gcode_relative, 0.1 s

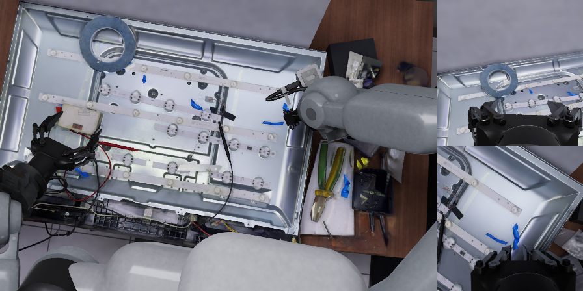R 412 -107 138, 14 11 -98, 57 -82 -1, 23. L 297 332 242, 79 -22 -57, -26 -97 1, 89. Camera 108 13 1361, 17 3 -99, 17 -99 0

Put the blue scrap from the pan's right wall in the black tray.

T1 G91 G1 X2.9 Y1.1 Z-6.1 A0.0 B0.0 C0.0 S22.0
